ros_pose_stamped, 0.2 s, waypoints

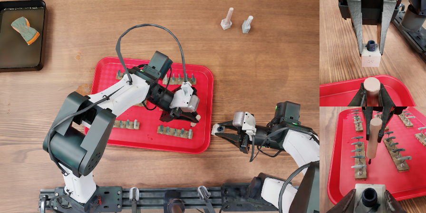R 186 -152 83, 29 87 -39, 94 -34 -6, 28. L 220 -71 106, -42 -81 -41, -91 38 16, 13. Camera 20 34 891, 29 -1 -96, -3 -100 0
right_pose: {position: {x: 0.1865, y: -0.1516, z: 0.0830}, orientation: {x: -0.693, y: -0.465, z: -0.437, w: 0.337}}
right_gripper: {position: 0.0275}
left_pose: {position: {x: 0.2202, y: -0.0705, z: 0.1061}, orientation: {x: 0.501, y: -0.675, z: 0.240, w: 0.486}}
left_gripper: {position: 0.0127}

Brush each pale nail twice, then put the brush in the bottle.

right_pose: {position: {x: 0.1908, y: -0.1525, z: 0.0904}, orientation: {x: -0.696, y: -0.471, z: -0.431, w: 0.328}}
right_gripper: {position: 0.0000}
left_pose: {position: {x: 0.2346, y: -0.0541, z: 0.1328}, orientation: {x: 0.541, y: -0.648, z: 0.255, w: 0.472}}
left_gripper: {position: 0.0000}
